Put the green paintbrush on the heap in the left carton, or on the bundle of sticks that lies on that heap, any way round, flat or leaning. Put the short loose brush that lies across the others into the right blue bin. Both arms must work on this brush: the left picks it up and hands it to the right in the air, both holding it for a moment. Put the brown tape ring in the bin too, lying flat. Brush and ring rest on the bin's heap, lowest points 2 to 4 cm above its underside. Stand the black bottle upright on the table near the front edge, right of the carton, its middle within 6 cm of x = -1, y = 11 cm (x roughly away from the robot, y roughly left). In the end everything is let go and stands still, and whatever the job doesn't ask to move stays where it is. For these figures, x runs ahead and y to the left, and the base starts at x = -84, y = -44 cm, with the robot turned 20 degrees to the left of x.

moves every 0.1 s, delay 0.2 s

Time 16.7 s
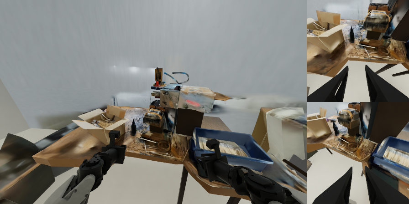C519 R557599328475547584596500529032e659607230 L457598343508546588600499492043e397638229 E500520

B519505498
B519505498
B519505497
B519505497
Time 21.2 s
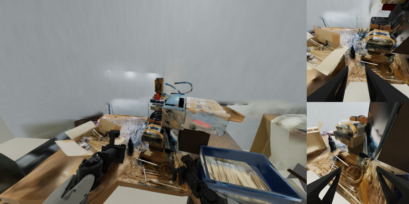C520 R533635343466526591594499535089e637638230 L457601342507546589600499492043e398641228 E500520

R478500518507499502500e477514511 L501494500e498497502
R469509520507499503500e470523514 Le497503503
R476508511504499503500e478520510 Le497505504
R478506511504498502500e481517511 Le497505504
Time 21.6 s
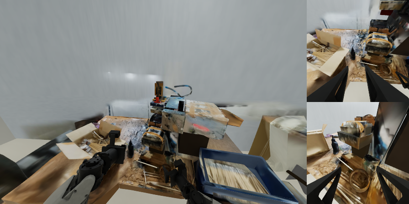C519 R522642350464519591593500536089e626642233 L455600344507546588600500492043e395640230 E500520

R477506517505498502500e478517514 Le496504504
R472510522506498502500e472519517 Le496504504
R477505512504498502500e480516513 Le496504504
R476505510502498501500e481514513 Le496504504
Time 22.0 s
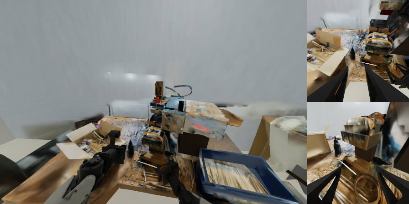C519 R513647356462512592592500539089e617647236 L455600344507546588600499492043e396640230 E500520

R474506515502497501500e479513517 Le496504504
R470509522503497501500e473514521 Le496504504
R478503514502498501500e481512515 Le496504504
R478503512500497500500e483510515 Le496504504
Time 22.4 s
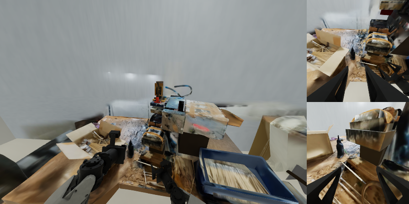C519 R503651361458509590591500542089e609650240 L455600344507546588600499492043e396640230 E500520

R473506515500495499500e480509518 Le496504504
R470510520500495499500e476509522 Le496504504
R478502514e482508516 Le496504504
R477501512498496499500e484507517 Le496504504
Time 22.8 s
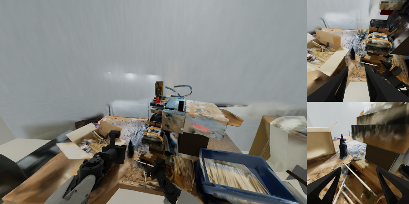C519 R494655366454509588588499547089e601652246 L455600344507546588600499492043e396640230 E500520

R472504515497494498500e481505521 Le496504504
R470508521496494496500e477504526 Le496504504
R478501514498497498500e484504519 Le496504504
R476500512497496498500e484503519 Le496504504
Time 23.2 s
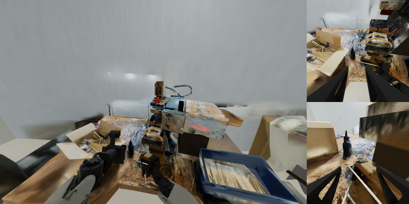C519 R484659372448513584585498553089e593652252 L455600344507546588600499492043e396640230 E500520

R471505514494493497500e480502523 Le496504504
R472511518493493496500e478500525 Le496504504
R478500515497496498500e483501520 Le496504504
R481498511498497498500e486501517 Le496504504
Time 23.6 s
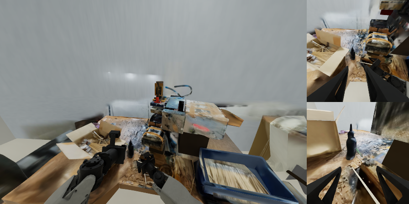C519 R474663377443521579581499559089e586651260 L455600344507546588600499492043e396640230 E500520

R482502509497496498500e487501516 Le496504504
R483505508496496498500e488502515 Le496504504
R487501508497497499500e490502513 Le496504504
R489499507498498499500e492503511 Le496504504
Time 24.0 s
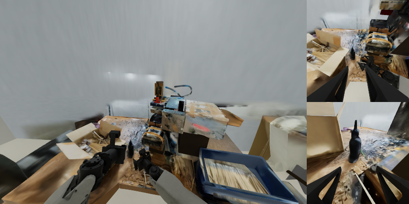C519 R467664381439526575577499563089e580649266 L455600344507546588600499492043e396640230 E500520

R490500505499498499500e493503509 Le496504504
R491501504499498499500e494504508 Le496504504
R491500503499498499500e495504507 Le496504504
R492500504498498499500e495504508 Le496504504
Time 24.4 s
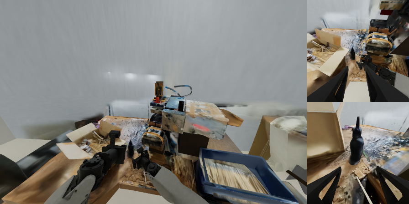C519 R463665383437529572575500566089e576647269 L455600344507546588600499492043e396640230 E500520

R492499504e495503508 Le496504504
R495499503e497504506 Le496504504
R497498501e499506503 Le496504504
R498499500e500506502 Le496504504
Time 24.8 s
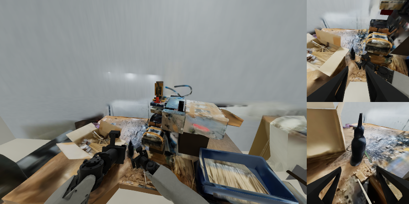C519 R461666385436531571574500567089e574646271 L455600344507546588600499492043e396640230 E500520

R498499500e500506502 Le496504504
Re501506502 Le496504504
R499498500e501506502 Le496504504
R499498500e501506502 Le496504504
R499498500e501506502 Le496504504
Re501507502 Le496504504
Re501507502 Le496504504
Re501507501 Le496504504
Re502507501 Le496504504
R491502511500500500491
R482504521500500500491
R478501524500500500495
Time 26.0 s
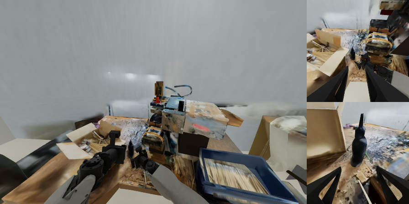C519 R460666385436531570574500567088e572646272 L455600344507546588600499492043e396640230 E500520

R483494514
R487495510
R489500511
R492504512
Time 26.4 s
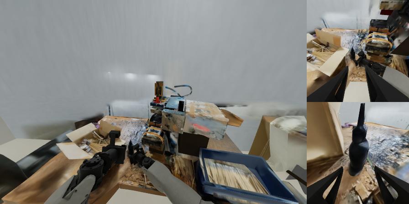C519 R453667392436532570574501567080e564643277 L455600344507546588600499492043e396640230 E500520

R493501510
R492498507
R492498506
R494499506
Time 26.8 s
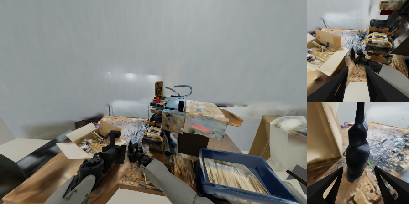C519 R451669396436532570574501567080e560641279 L455600344507546588600499492043e396640230 E500520

R495500506
R495500506
R496499504
R498498501500500500460
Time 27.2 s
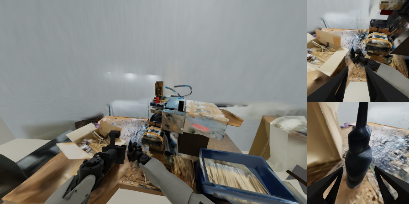C519 R448669399436532570574501567080e556639281 L455600344507546588600499492043e396640230 E500520

R499499500500500500460
R500499500500500499464
R500499500500500499478
R500499500501500500478
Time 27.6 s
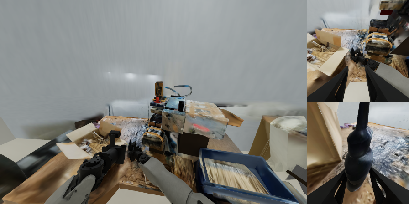C519 R447669399436532570574501567053e555638282 L455600344507546588600499492043e396640230 E500520

R500498500501500500478
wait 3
R506492488
R513485477
R514480475 Le476479501
R519491474 Le473477501
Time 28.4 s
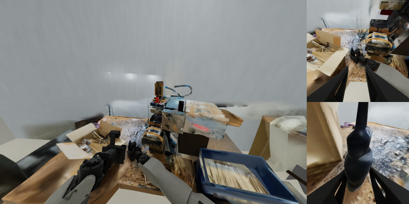C519 R447667397436533570574500568052e557639281 L455600344507546588600499492043e395639230 E500520

R520491471 L497498500e478482501
R519489469 L497497501
R518490470 L503511509501500499509
R520492472 L504523519502500499509
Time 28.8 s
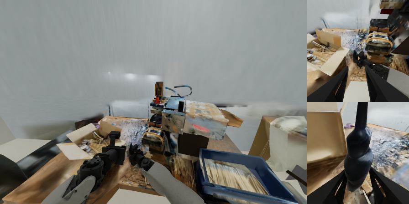C519 R454664385436533570573499568052e568645274 L455601344507547588600500492043e390636229 E500520

R521492473e523514477 L503530524502499500505e480484505
R516494483e515511483 L499519517e478482508
R516495483500502501490 L498515517502500501500
R519495479 L497516522504499501500
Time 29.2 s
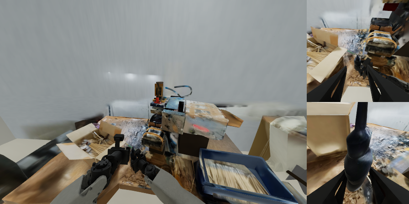C519 R460662374436533569573500568052e578649266 L458611351508545589600499492052e390635230 E500520

R521491473 L503528524503499499500
R517494483500501501490 L501520516
R522499485500503500490 L501517516502499500500
R524498481500503500490 L502519521503500500500
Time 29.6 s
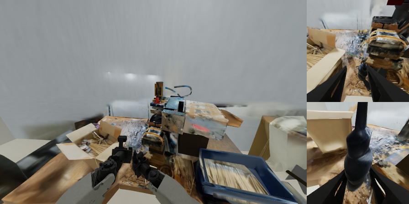C519 R466660366436532570574500567052e584651259 L457619359506542591600500494052e389634232 E500520

R524494476501502501490 L501526525503499500500e511510507
R519496484 L499518517e510511503
R522499486500503501490e516505481 L502518516502499498500
R524498481500503501490e519505477 L504522519503500498500
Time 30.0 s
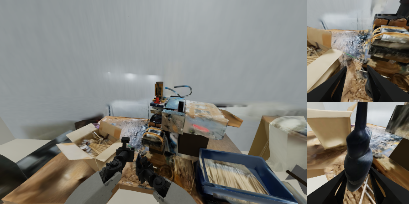C519 R474660359439533572576499565052e592653251 L458627367504538592600501495052e393637234 E500520

R526495476 L500529524503499500500
R518498482500501500490 L499517517e508507506
R521500484500502500490e517502481 L500515517503499500500e509508506
R525498482500503500490 L501519520504499500500
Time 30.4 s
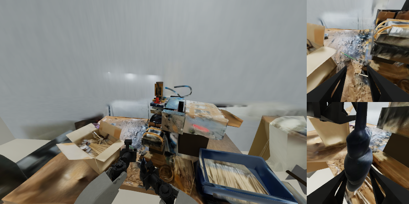C519 R482660351440533573578500563052e599653243 L460637375504536593600500495052e398640236 E500520

R526493477501503501490 L501529524503499500500
R518497483 L499518516
R510500493 L497514518502498499500
R504498499 L497517522502497499500
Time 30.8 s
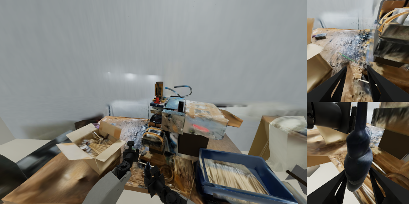C519 R492661343443533575580500560052e606653236 L461648383503534594600500497052e404644239 E500520

R500492502 L494524526501496500500
R500492502 L495525525500495499500
R500492502 L493522527500494499500e519508517
R500492502 L491517525500494500500
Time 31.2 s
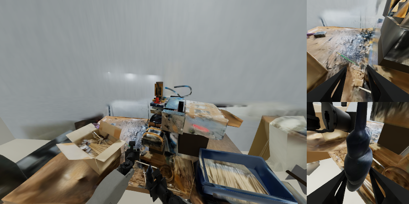C519 R493662342443534575580500560052e608652233 L460655391499533595600499501052e409645244 E500520

R500493502 L489516525498492499500
R500495502 L483516527497490499500
R500497501 L482512525498491499500
L482510524496490499500
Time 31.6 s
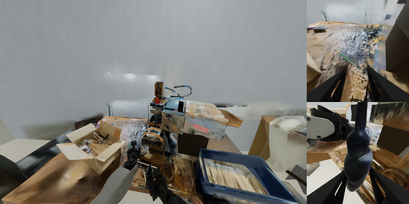C519 R493661343443533575580500560052e608652233 L458664400490536593599499511052e419648250 E500520

L479511524495488499500
L480509524496488499500e524500523
L488502515499494499500e515502513
L490502511498497499500
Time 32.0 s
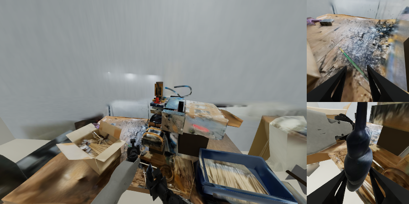C519 R493661343443533575580500560052e608652234 L451671410477543587597499526052e428648259 E500520

L488504510497497500500
L482504511498496500500
L483498511499497500500
L485497509500497500500e501499508
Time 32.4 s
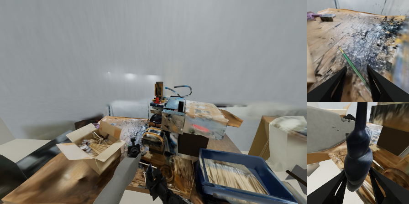C519 R493661343443533575580500560052e608652234 L449674414473548584595499531052e434647264 E500520

L488498508500498500500e503500506
L490501506499498500500
L490501505
L489499506500498500500
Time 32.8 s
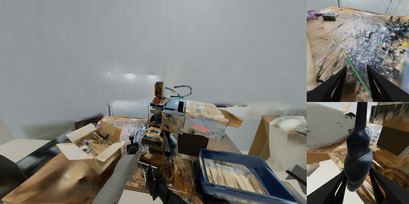C519 R493661343443533575580500560052e608652234 L446674417471550582594499534052e436646267 E500520

L488497506
L489496504
L491496502e497502501
L491497501e497502500
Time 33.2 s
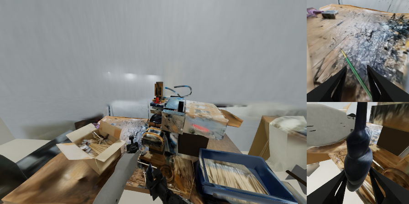C519 R493661343443533575580500560052e608652234 L445675419470551581594499535052e438645269 E500520

L493498500
L493498500
L493498500
L494498500
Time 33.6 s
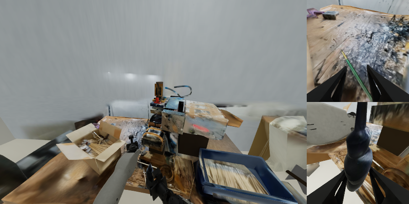C519 R493661343443533575580500560052e608652234 L444674419470551581593499536052e439645269 E500520

L495498500
L498499500
hold
hold
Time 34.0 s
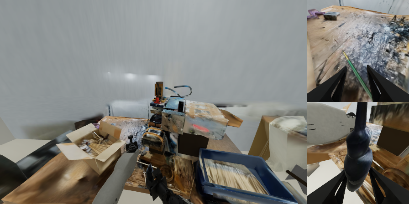C519 R493661343443533575580500560052e608652234 L443674419469550581593499536052e438645269 E500520

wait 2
L499502499497500499500
L498504498494499498500
L498503498495499499500
L496502499496499499500
L499503500496500498500
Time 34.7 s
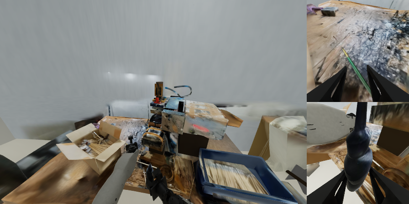C519 R493661343443533575580500560052e608652234 L443677418470555578593500536052e438645269 E500520

L499501500497500499500
L499500501
L499501501e508501500
L499503501e509501499
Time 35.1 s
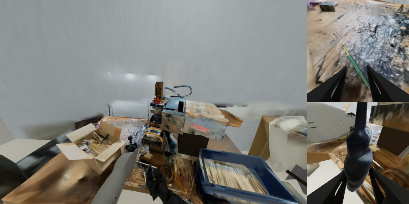C519 R493661343443533575580500560052e608652234 L442678418471558576593500536052e438645270 E500520

L502505500
L503507499
L502506499
L501505500
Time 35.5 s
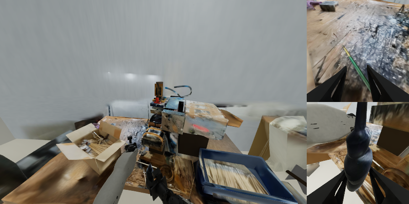C519 R493661343443533575580500560052e608652234 L441679418470558576593500536052e440645270 E500520

L501504501
L501505500
L500500500
L500500500500500500500
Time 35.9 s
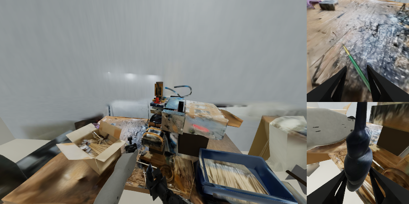C519 R493661343443533575580500560052e608652234 L441681419470557576593500537052e440645270 E500520

hold
hold
L500502499500500500460
L500503499499500500460
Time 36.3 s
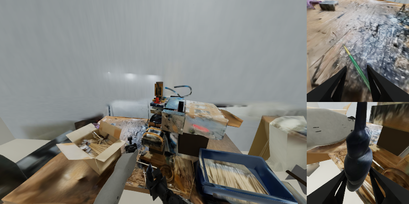C519 R493661343443533575580500560052e608652234 L441681419470557576593500537052e440645270 E500520

L500503499499500500463
L500502499499500500484
L502502499499500500491
L502502499499500500491
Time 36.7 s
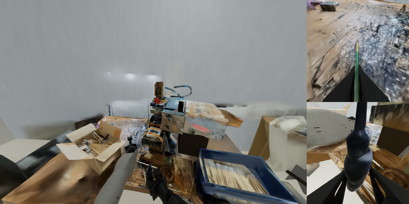C519 R493661343443533575580500560052e608652234 L441681419469557576593500537010e440645270 E500520

L501502499500501500491
L501502499
L501502499
L501501499
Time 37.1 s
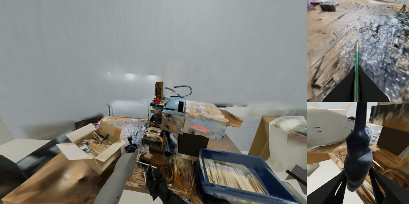C519 R493661343443533575580500560052e608652234 L441681419470557576593500537010e441645270 E500520

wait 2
L506490492503503500491
L511480484506506501491
L516481475503510501491
L513484472499511501491
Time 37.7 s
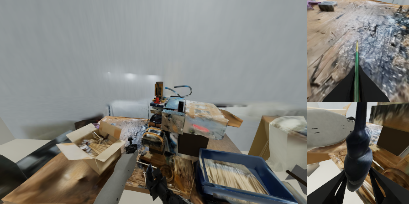C519 R493661343443533575580500560052e608652234 L444680417473556578594499534010e439646267 E500520

L511485473498510501491
L511481474499509501491
L515478474499510500491
L513477479500509500491
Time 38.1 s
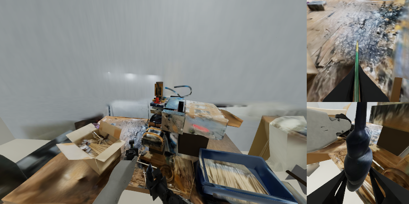C519 R493661343443533575580500560052e608652234 L452677404486559580599500517010e431650256 E500520

L510471478500506501491
L510462475501505501491
L512451475502504500491
L509447478502502500491
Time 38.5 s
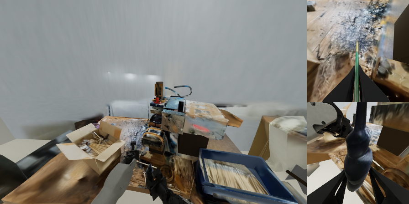C519 R493661343443533575580500560052e608652234 L458671394495561579600500506010e426651249 E500520

L504443481503499501491e490496497
L505439482504499500491e492496501
L505436483504499501491
L502435484504497501491
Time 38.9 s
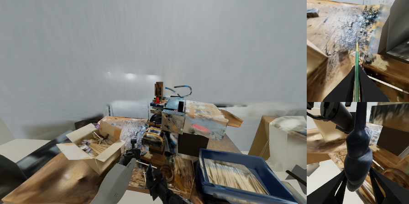C519 R493661343443533575580500560052e608652234 L462655384498562578600498503010e424652245 E500520

L508437483504498499491
L511438482504499499491
L503437484507499501491
L495452492504497502491
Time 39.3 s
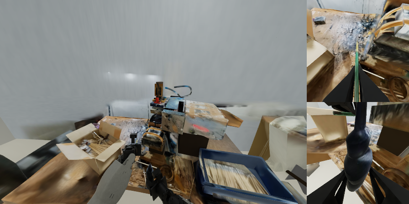C519 R493661343443533576580500560052e608651233 L466635375498561579600497505010e426651246 E500520

R499499498 L500453490505499500491
L500468492500498501491
L500477496
R500502498 L497484501
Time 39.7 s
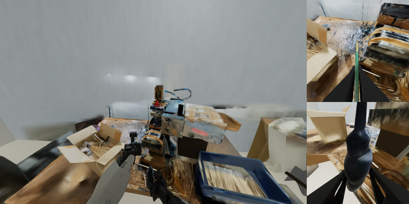C520 R496664343444532577581500559052e610649231 L470624368497557582600498505010e427649243 E500520

R500502499e498498496 L498487502e501496502
R500505500e498504497 L498489501e500502503
R500507500e499506498 L498491501e500504503
R501505500e501506500 L498494501e499505503
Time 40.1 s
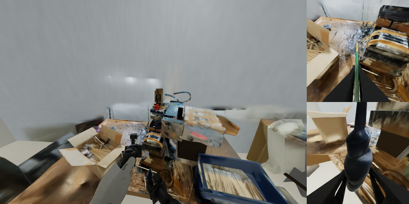C519 R494670341443532576580500560052e608651230 L468629368495558581600499507010e427651241 E500520

R501503500e501506500 L498495501e500505503
Re501506500 L499496500e500505502
Re501506500 L499498500e500505502
Re501506500 Le500505502
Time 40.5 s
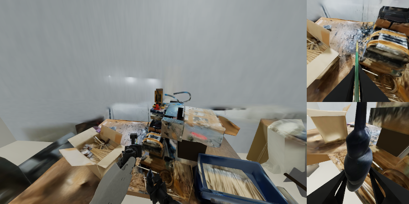C519 R494672342443533576580500560052e608652230 L468629368495558581600499507010e427651241 E500520

Re501506501 Le499505502
Re501505501 Le500505502
Re501506501 Le500505502
R488499506 L485500504499497499491
R475499512 L470501507499494499491
R466497516 L462501509499492500491
